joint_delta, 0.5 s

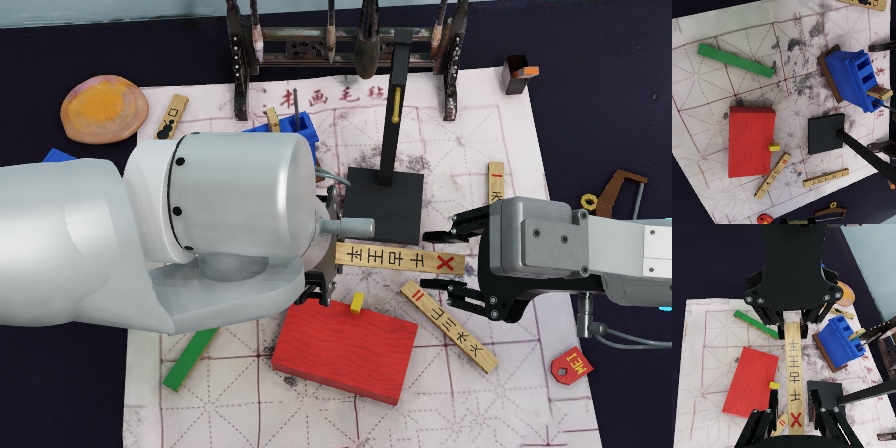R joints 85 67 -90 -124 53 27 25, 381 -45 246, 30 73 -62, 95 -14 30, 28. L joints -124 30 116 -110 116 -50 31, 400 41 233, 27 -21 -94, 94 -13 30, 18. Camera 164 52 808, 41 -3 -91, -6 -100 0

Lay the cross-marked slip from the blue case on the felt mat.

R478456488531487477476501 L500499500500500500499482
